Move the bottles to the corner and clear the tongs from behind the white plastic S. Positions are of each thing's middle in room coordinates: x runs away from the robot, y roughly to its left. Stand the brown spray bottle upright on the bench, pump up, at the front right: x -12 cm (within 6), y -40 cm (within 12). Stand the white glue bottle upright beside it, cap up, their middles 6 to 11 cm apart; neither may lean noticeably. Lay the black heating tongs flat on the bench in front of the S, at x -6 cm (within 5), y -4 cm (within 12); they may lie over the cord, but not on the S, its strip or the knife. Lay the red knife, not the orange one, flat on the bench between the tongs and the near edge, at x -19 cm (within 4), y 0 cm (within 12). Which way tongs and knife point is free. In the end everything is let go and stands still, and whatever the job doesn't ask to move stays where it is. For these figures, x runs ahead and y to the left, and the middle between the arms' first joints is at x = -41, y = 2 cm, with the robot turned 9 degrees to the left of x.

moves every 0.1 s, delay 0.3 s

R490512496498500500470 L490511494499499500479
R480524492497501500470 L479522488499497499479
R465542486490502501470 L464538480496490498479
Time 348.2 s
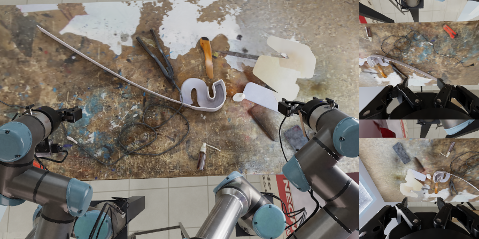C578 R594724313499587549400501497087 L417729307499590544400500499087

R453557481484504502490 L452551473494484496490
R445567477477505502479 L443560467491477495490
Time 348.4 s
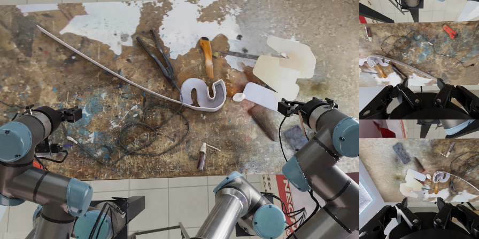C578 R594725312499587549400501497087 L416730307499590544400500499087

R440574474473506502495 L438566464489473493500
R438577473470506502500 L436569462488471493500
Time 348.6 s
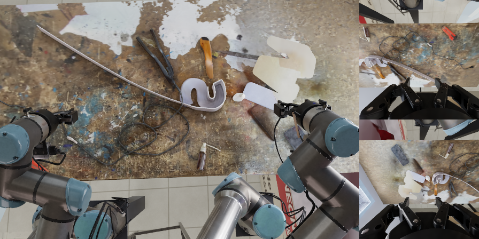C578 R590729311499589546400500497071 L412734305499590543400500496071

R437578471469507502500 L434571461488469492500
R436579471468507502500 L434572461487469492500
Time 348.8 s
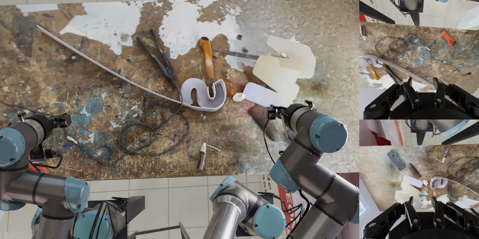C578 R584737308499592539400499499058 L406740301497592540401502488067

R435579471468507502500 L434572460487469492500
R435579470468507502500 L434572460487469492500
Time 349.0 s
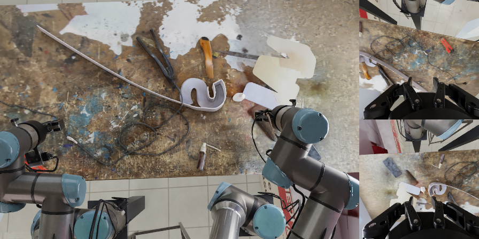C578 R576746305498596527400497502058 L398749297495594535403504476067

R435578470467507502500 L434572460487468492500
R435578470467507502500 L434571460487468492500
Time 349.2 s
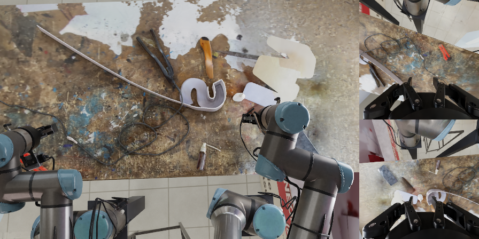C578 R569756302497599514400497505058 L390757292494596529407505463067

R435578470467507502500 L434572460487468492500
R436579470467507503500 L436573461487468493500
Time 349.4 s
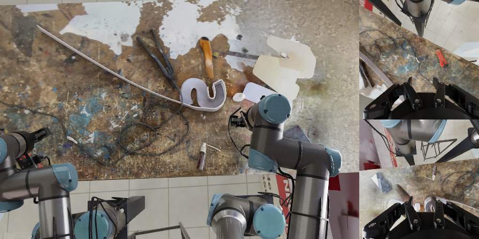C578 R561765299496600501400496509058 L382766288494597523413506451067

R437580470468507503500 L437574461487468493500
R446579471471506502500 L446576466489472493500
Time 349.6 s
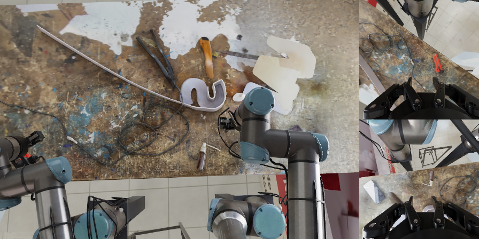C578 R555772296496599491401497511058 L376772284494598518418506443067

R454578472475505502500 L454577471490476494500
R467568477482503501500 L468568479493483496500
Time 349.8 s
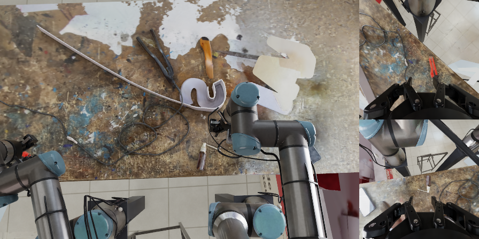C578 R546784292493596474401497515058 L366783279495599511429504430067

R478558481488502501500 L480559486496489497500
R487540487493501500500 L489541492498493499500
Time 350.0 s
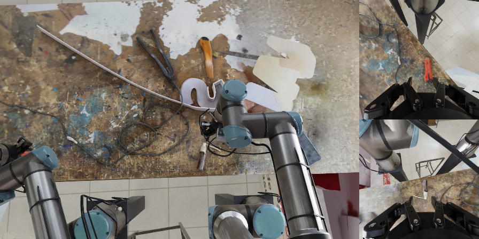C578 R539793289491592462402498518058 L359792275497600505439502421067

R493525491497501500500 L494526496499496499500
R496514495 L497515498
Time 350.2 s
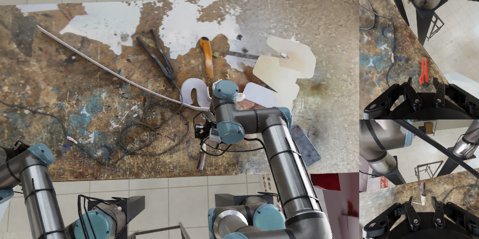C578 R534802286490589455402499520058 L355800272499600502445501416067

R498507497 L499508499
R499504499 L500504499
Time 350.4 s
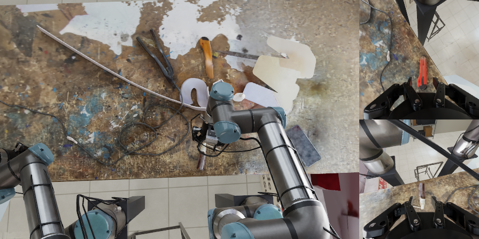C578 R532808284490587452402500520058 L353806271500600500448500415067

R499502499 L500502500
hold
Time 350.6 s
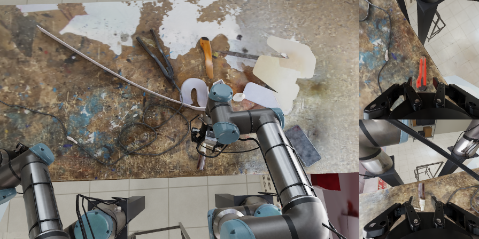C578 R532810283490587451402500521058 L353808270500600500449500414067

hold
hold
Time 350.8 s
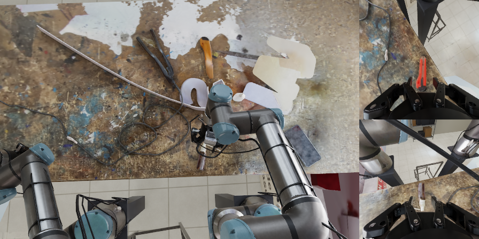C578 R532810283490587451402500521058 L353809270500600500449500414067

hold
hold
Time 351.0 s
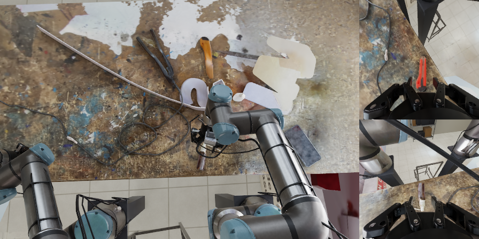C578 R532810283490587451402500521058 L353809270500600500449500414067

R499509495 L500510500
R498518490500499500500 L499521499
R497528485 L499533499
R496535481500498500500 L499541498
R496538479 L500544498
R496539478 L500545498
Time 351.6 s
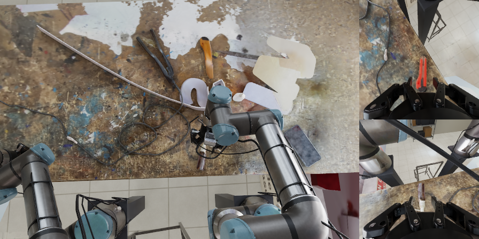C578 R531812282490587451402500521058 L352811270500600500449500414067

R496534481 L500539499
R497528484 L500533499
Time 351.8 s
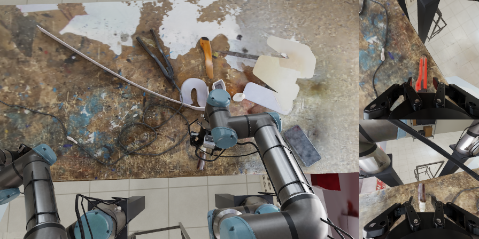C578 R531816280490587451402500520058 L352815270500600500449500414067

R497520488 L500524499
R498515492 L500518499
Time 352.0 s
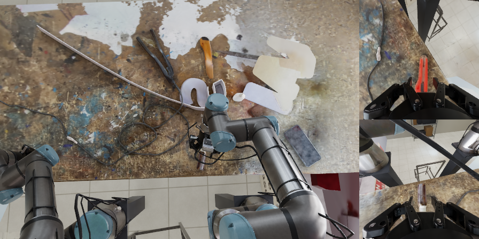C578 R530821277490587451402500520058 L352821270500600500449500414067

R499509495500499500460 L500511499500501500460
R500505497500499500460 L500506499500501500460
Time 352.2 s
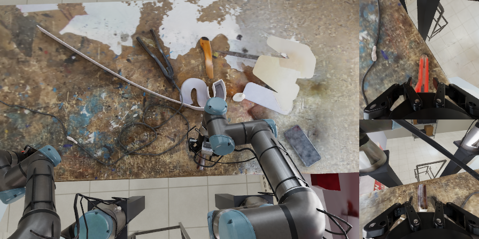C578 R530824275490587451402500519058 L352825270500600500449500414067

R500502498500500500460 L500503499500501500460
hold
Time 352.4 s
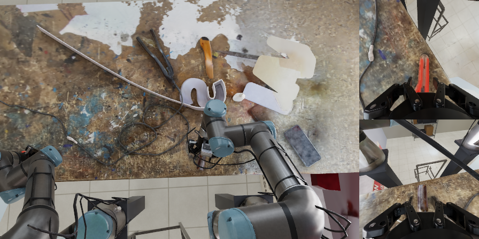C578 R530826274491587451402500519058 L352827270500600500449500414067

R500499500500500500460 L500500500500500500460
R500499500500500500468 L500499500500500500460
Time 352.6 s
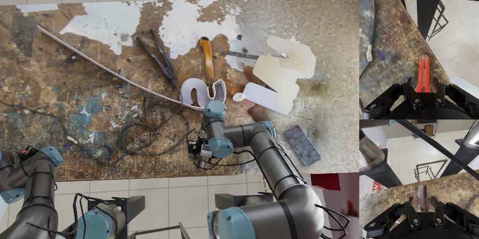C578 R530827274491587451402500519053 L352828270500600500449500414061

R500490500504494505470 L500487500500500500460
R500482501508489510470 L500474500500500500460
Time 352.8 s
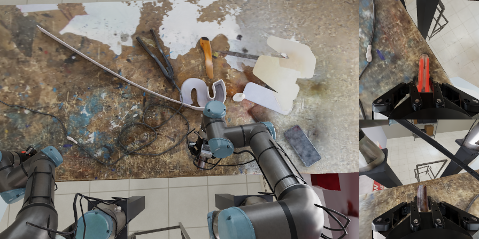C578 R530827274491587451402500519031 L352828270500600500449500414042

R500478501516477520470 L509460500
R499477502522468528490 L517449501
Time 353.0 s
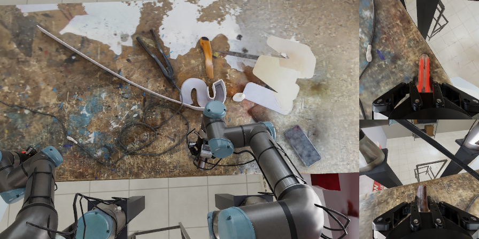C578 R530827274491587451402500519030 L352828270500600500449500414042

R499477502528461534490 L525456501
R499478502531457538490 L531465501
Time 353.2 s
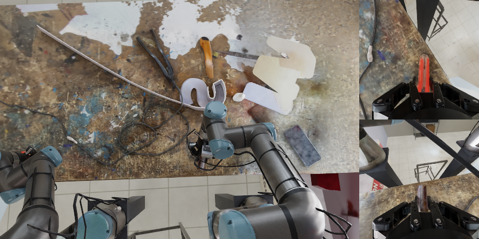C578 R529825274490588453401496515030 L352826270500600500449500414042

R499479502533455540490 L525478501
R499479502534453541490 L519487500
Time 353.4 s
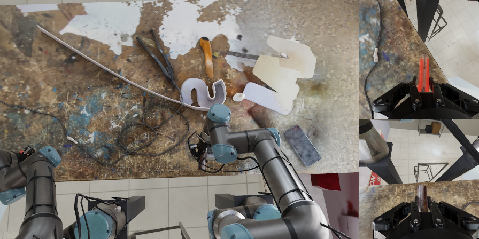C578 R529823274485590458401485502030 L354821270500600500449500414042

R500479503535453541490 L511493499
R501479503536453542490 L506496500
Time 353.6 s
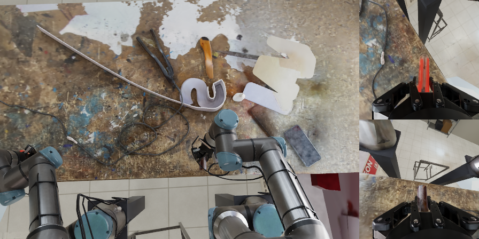C578 R529820274477591466406470483030 L357816270500600500449500414042

R503479502536453542490 L503498500
R505479502536452543490
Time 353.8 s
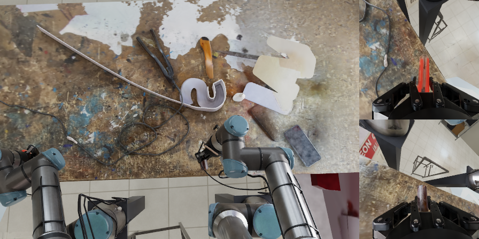C578 R529817274467591473418459461030 L360814270500600500449500414042

R507479502537451544490
R509479502538449546490
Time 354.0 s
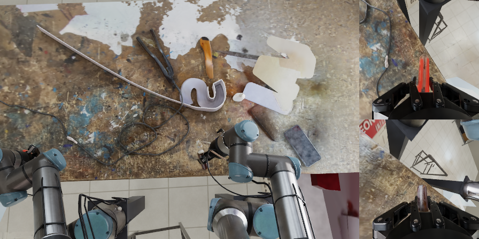C578 R529815274457588478434453441030 L361814270500600500449500414042

R512480502540448548490
R514480502541446550490
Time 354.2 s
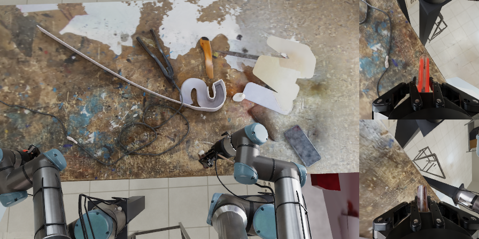C578 R529813274448583480453452426030 L361814270500600500449500414042

R518481503540448549490
R522482503539450548490
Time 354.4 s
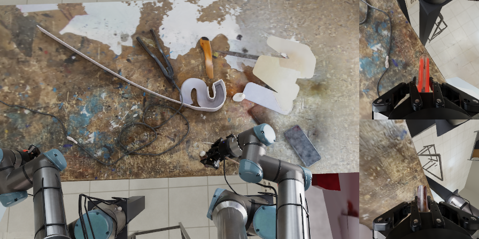C578 R530812274439577480473456414030 L361814270500600500449500414042

R520485503532459540490
R516488503525469531490
